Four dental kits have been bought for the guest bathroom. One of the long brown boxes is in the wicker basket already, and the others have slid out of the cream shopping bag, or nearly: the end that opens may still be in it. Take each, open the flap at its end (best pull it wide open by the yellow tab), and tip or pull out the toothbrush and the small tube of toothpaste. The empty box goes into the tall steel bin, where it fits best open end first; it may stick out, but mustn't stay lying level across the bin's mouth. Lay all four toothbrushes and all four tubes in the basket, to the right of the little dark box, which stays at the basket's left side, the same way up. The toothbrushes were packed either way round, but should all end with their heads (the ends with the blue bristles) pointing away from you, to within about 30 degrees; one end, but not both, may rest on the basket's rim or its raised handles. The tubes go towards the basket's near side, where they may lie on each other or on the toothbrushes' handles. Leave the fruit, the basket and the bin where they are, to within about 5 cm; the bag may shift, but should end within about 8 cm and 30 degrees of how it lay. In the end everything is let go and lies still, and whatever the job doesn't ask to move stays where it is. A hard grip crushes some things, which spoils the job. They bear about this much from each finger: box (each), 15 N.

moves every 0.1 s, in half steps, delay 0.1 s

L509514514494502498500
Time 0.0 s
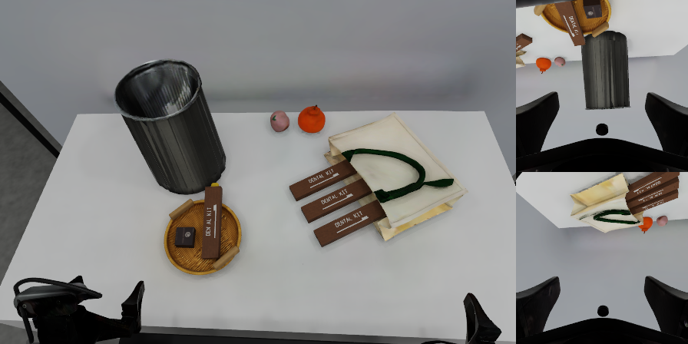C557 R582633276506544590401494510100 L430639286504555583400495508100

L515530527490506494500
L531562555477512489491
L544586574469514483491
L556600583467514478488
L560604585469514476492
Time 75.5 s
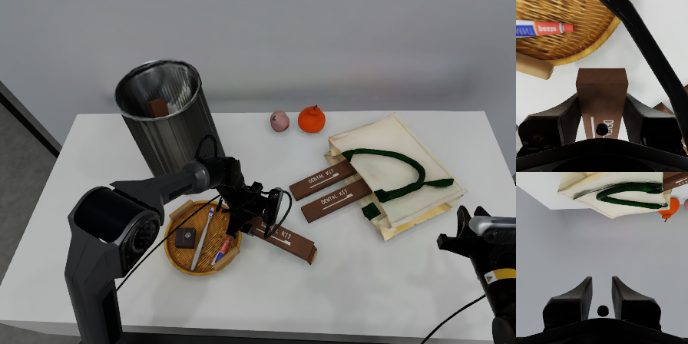C557 R589647319510531595401498511022 L486694334517598494546497589044

L514464499518510541500
L512462499520508541500
L506470502516506533500
L502476502513504525500
L496488502507502516500
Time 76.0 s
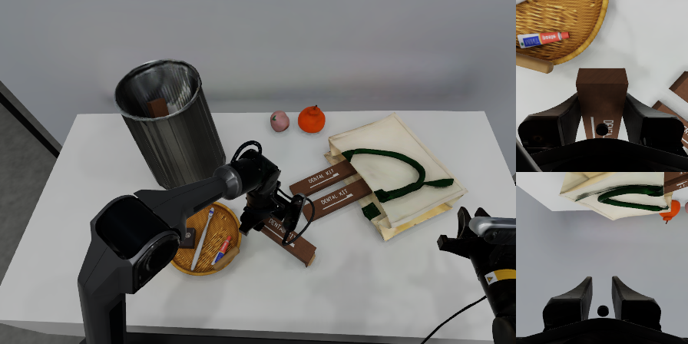C557 R589647319511532594401499512022 L490688334492599507554498584044

L496494502502500508500
L496498502
hold
L488494507
L481488511
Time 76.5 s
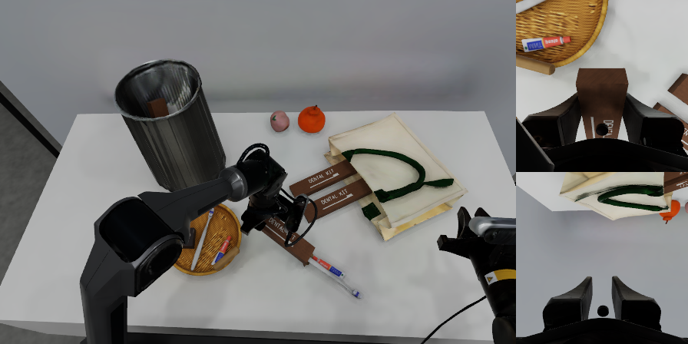C557 R589647319511532594401499512022 L490687334489599509554499584044

L463476524502500504500
L448464535
L432458545504502504500
L424458552
L417468556
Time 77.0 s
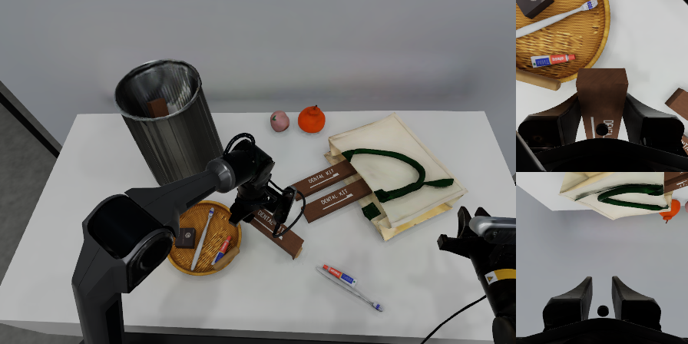C557 R589647319511532594401499512022 L482683339487599508553500585044

L411474558
L411482556
L415488554502502500500
L434492543
L454494532
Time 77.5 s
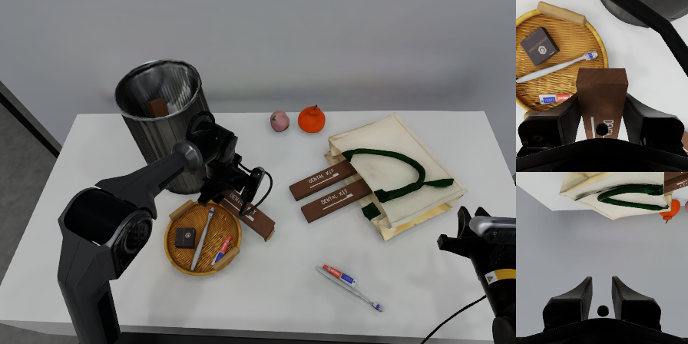C557 R589647319511532594401499512022 L465681350487599508553500585044

L475496519
L491498510
L496500506
L496500504
L496500504
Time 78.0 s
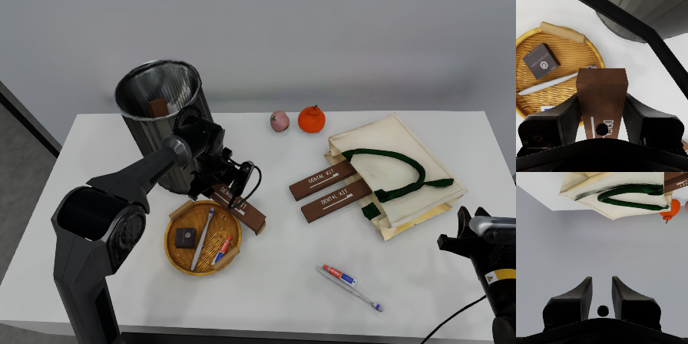C557 R589647319511532594401499512022 L461680353487599509554499584044

L496500504
L496500504
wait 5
L494476500506498500500
L486454501512496501500
L480404507530492503500
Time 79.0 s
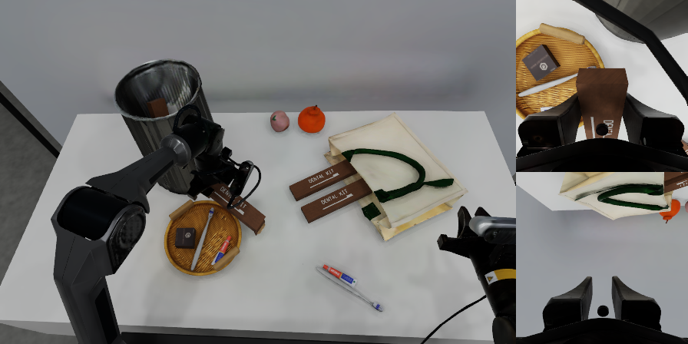C557 R589647319511532594401499512022 L461679353487599510554498584044

L472366509544488504500
L477344515554484503500
L487340521560486501500
L491340524562486499500
L491340528562486497500
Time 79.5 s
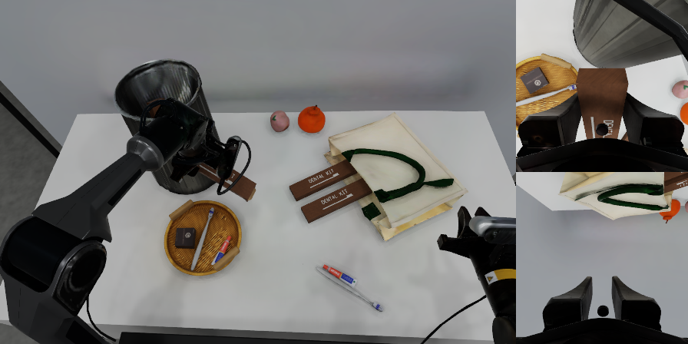C557 R589647319511532594401499512022 L456651358483590540547472583044

L487338529560488497500
L485332531562488499500
L476328531562488503500
L465328530562488505500
L449332527557488513500
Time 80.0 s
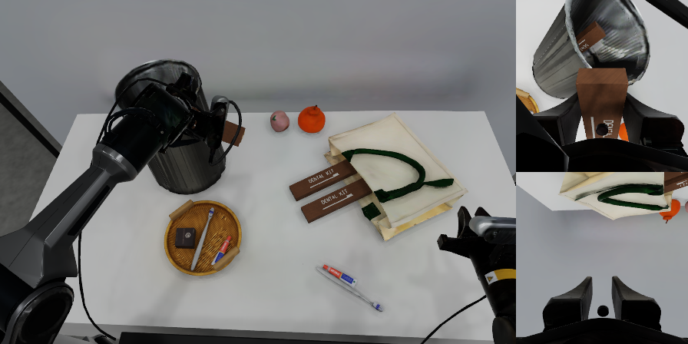C557 R589647319511532594401499512022 L452620365476566571542441569044

L439334525555486521500
L419350528546482540500
L399366531539476554500
L406428545516476571500
L419490560494474584500
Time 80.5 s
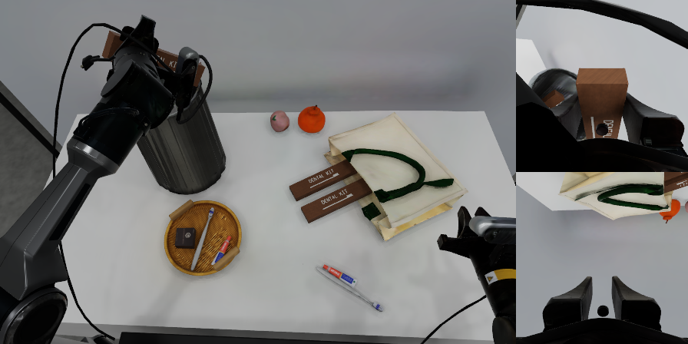C557 R589647319511532594401499512022 L437590373456531584552432552044

L465562568476484579500
L503604568465494570500
L533624556465502554500
L550632546466508544500
L556616529472510531500
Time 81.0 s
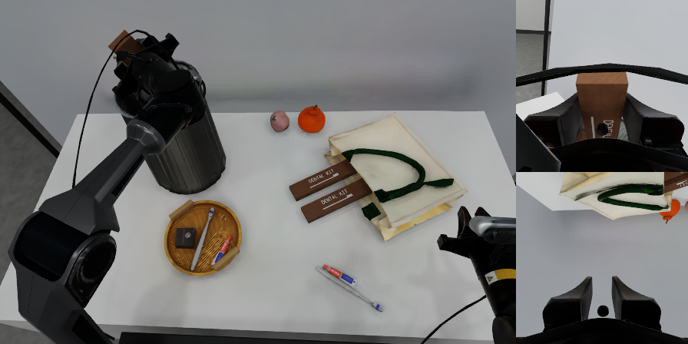C557 R589647319511532594401499512022 L433606387440519577573474563044

L555600517477510523500
L540568508485508517500
L530548503491506512500
L518524499494504508500
L510510498
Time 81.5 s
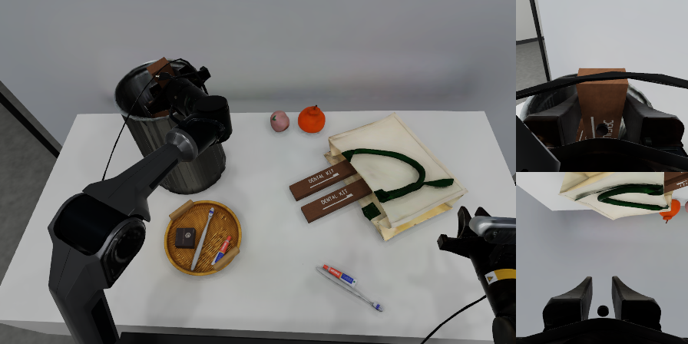C557 R589647319511532594401499512022 L441624391442523578579492561044

L508502496
L506502496
L506502496
L506502496
L506500496
L504500496
hold
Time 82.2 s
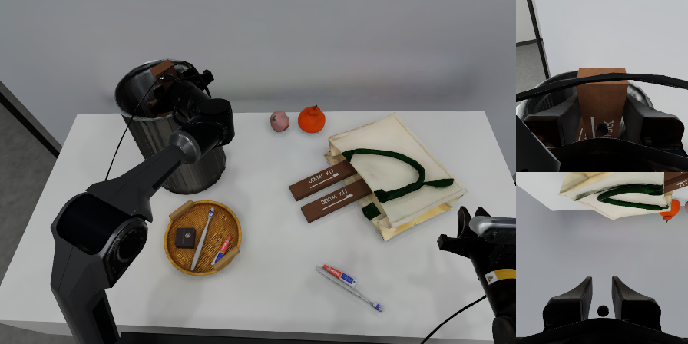C557 R589647319511532594401499512022 L442625390442522578580494560044

hold
L496496498
L498496500
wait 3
L498498500500500500520
L500496500500500500520
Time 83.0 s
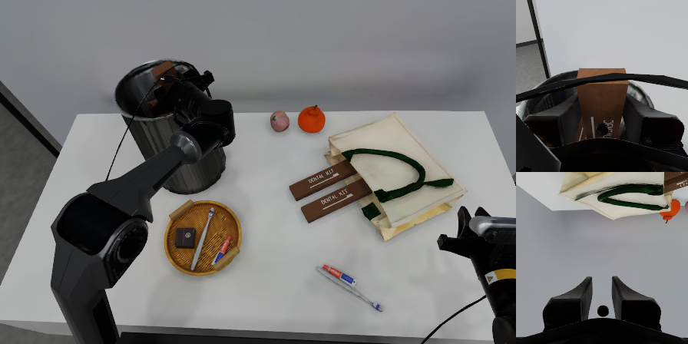C557 R589647319511532594401499512022 L442625390442522578580495560049

L500498500500500500511
L500496500
L519488485498506498500
L536480468496510496500
L577486434489520489495
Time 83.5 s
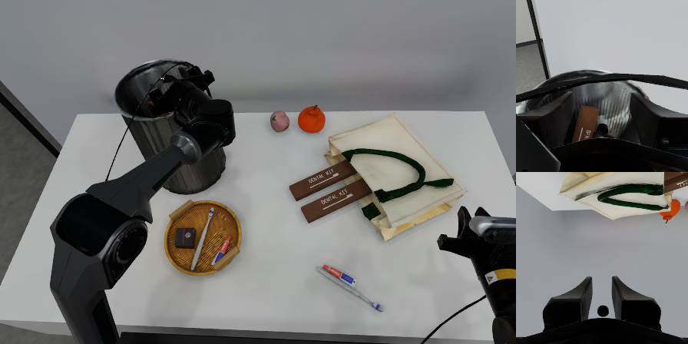C557 R589647319511532594401499512022 L443624389443522579580494559064

L606500411481526481495
L621536400475528471494
L625564400470526465500
L620592406466518462495
L618606410464512458500
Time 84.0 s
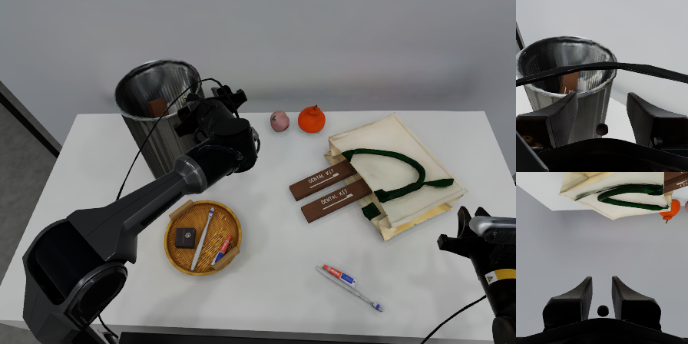C557 R589647319511532594401499512022 L465626371462540583588487547056

L614614412464506456495
L612618412462504456500
L612622412460500458495
L614628412458496462500
L616628408456492464495
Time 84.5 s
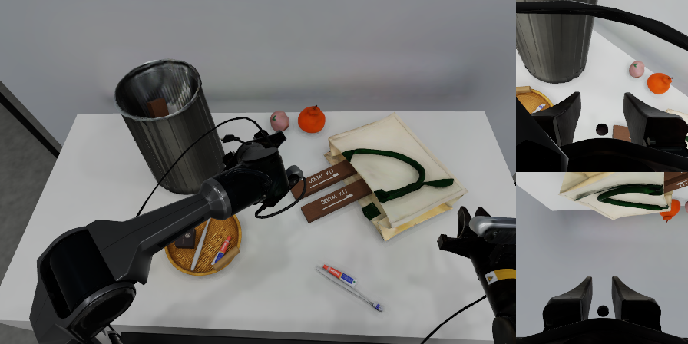C557 R589647319511532594401499512022 L487646353479568570583475550048

L618620408456490466500
L622610408456490468495
L624604406456488470500
L625600404457488472495
L625598402457486474500
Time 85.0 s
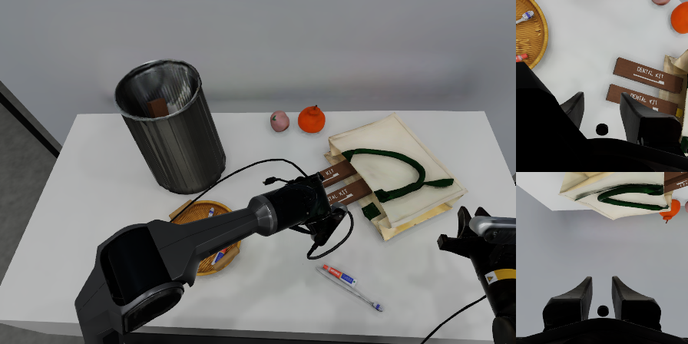C557 R589647319511532594401499512022 L510669334490588545574476563040

L625594402457486476495
L625592400455484478500
L621590400455482482495
L615588398455480486500
L590572415461482490500
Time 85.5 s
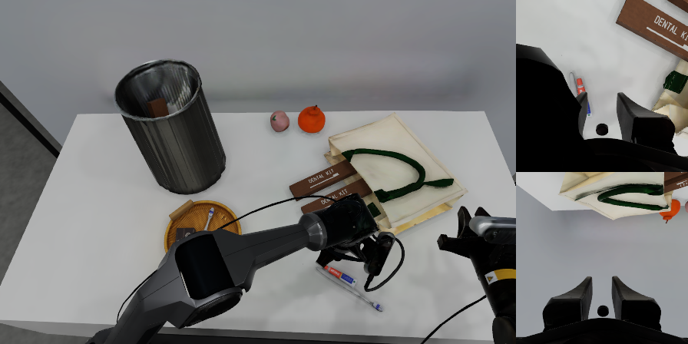C557 R589647319511532594401499512022 L535688316501598518564486575033

L567556433470486491500
L536534460482490495500
L519516479490494496500
L509508490494496498500
L506506492
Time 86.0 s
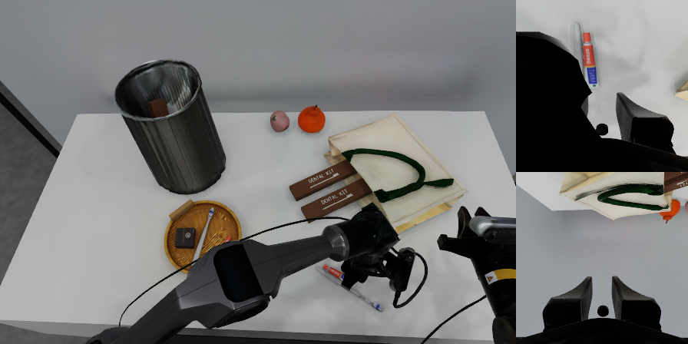C557 R589647319511532594401499512022 L545696306503600504559495581032

L506506494
L504508494
L504506494
L504504496
hold
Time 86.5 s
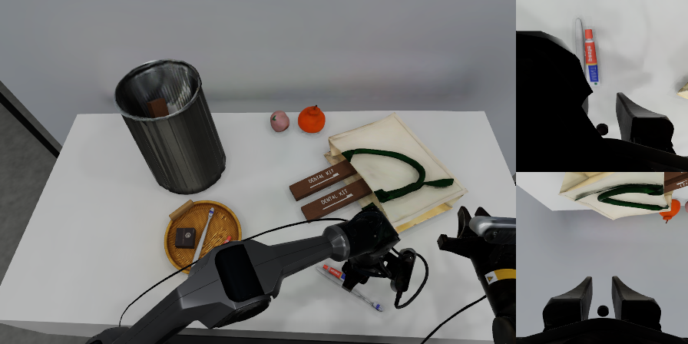C557 R589647319511532594401499512022 L545697305503600503558496581032

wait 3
L502508490
L503518480500500502500
L506540458498500506500
L507560442496500510500
L505572448496500508500
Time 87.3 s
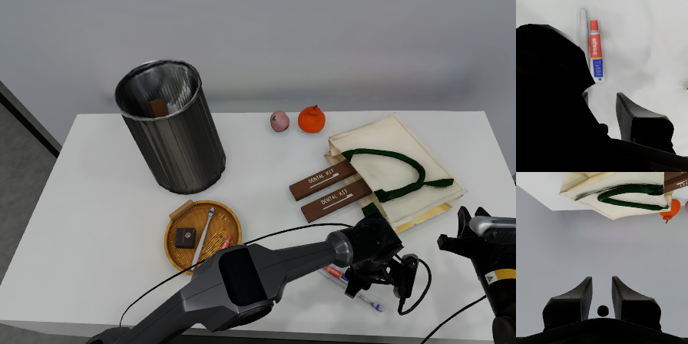C557 R589647319511532594401499512022 L546700301502600502557497582032

L504572464498500506500
L503556486
L500546496
L498526500
L498514500
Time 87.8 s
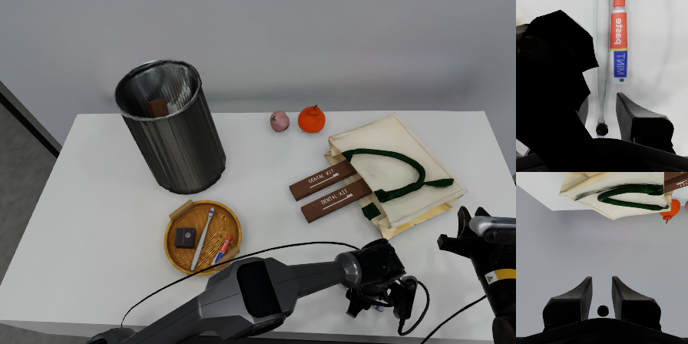C557 R589647319511532594401499512022 L547712295499600500557500582032

L496506500
L494506500
L494506500
L494506500
L496504500500502502475
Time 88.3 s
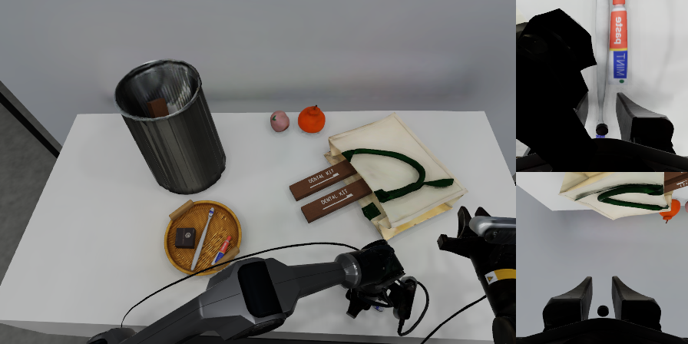C557 R589647319511532594401499512022 L547712295499600500557500582032

L496502500500502500475
L498502500500502500489
hold
hold
hold
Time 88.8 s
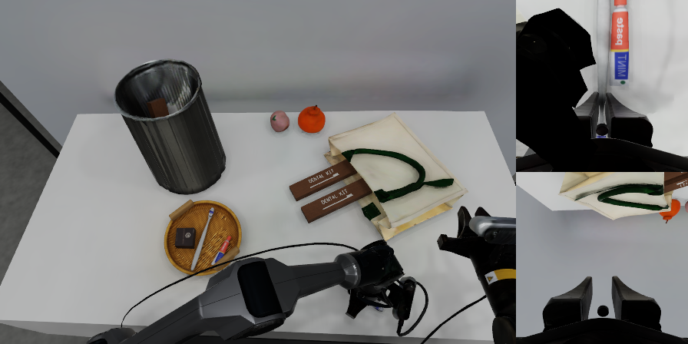C557 R589647319511532594401499512023 L547713295499600500558500582007

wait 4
L498482500
L498464500
L488430505500492502500
L483394513500484500500
L444390535500458500500
L407400555498434500500
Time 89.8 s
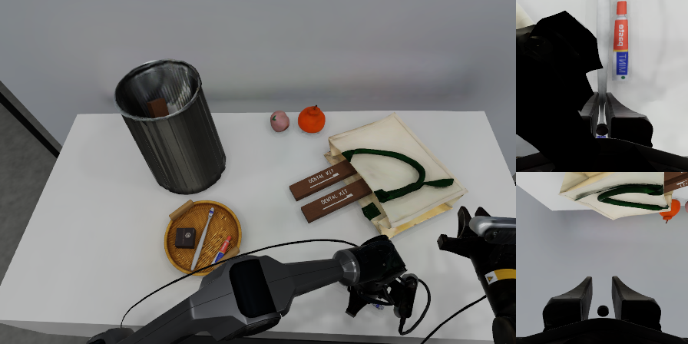C557 R589647319511532594401499512022 L545704295498600500555501583007

L374440574498414502500
L362470585498406502500
L362490585498404500500
L362498585500406500500
L362496583502406500500
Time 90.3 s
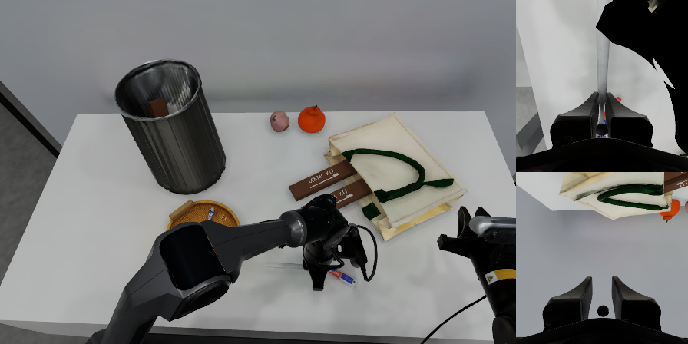C557 R589647319511532594401499512022 L517695309494600495500505600007

L364492581504406500500
L362484581506406498500
L358478579508408498500
L356476579510408498500
L354478577512406497500
